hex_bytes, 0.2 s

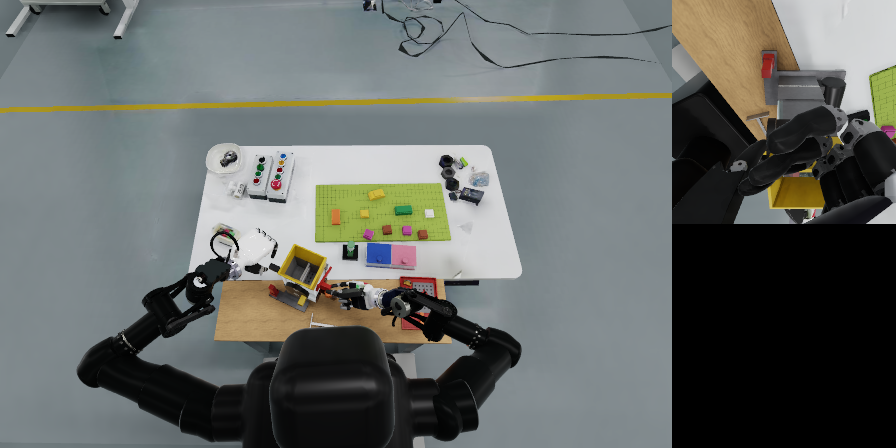R -20 1025 296, -93 -15 33, 4 86 51, 41, tips -72 107 181, -80 176 201, -69 120 145, -87 120 134, -108 124 126. L -190 952 352, 32 94 -14, 41 0 91, 31, tips -1 139 171, 4 195 183, 17 143 132, 32 153 122, 53 161 116. Camera 1193, 0 89 45, 100 0 0

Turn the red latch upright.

8018048037FF7F97F381F8008008008008008008008008008008008008008008009817DA8147547E36629E0800800800800800800800800800800800800800800800
